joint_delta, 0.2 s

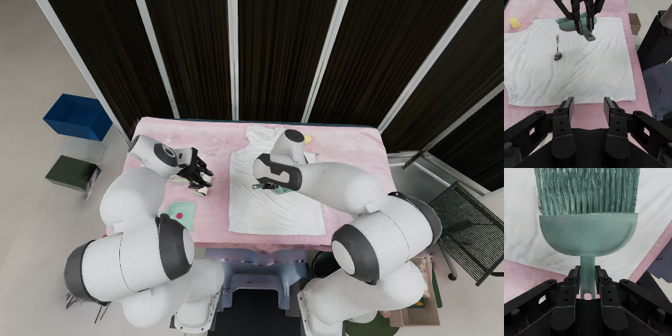R joints 33 -2 -6 -141 22 140 32, 413 4 174, -7 24 -97, -92 -39 -3, 19. L joints 7 -16 10 -150 -41 117 85, 391 235 228, 5 -64 -77, -100 -4 -3, 40. Camera -89 50 1164, 50 1 -86, 6 -100 2

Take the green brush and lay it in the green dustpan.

R528538526524533549621481 L480517473508486522454499
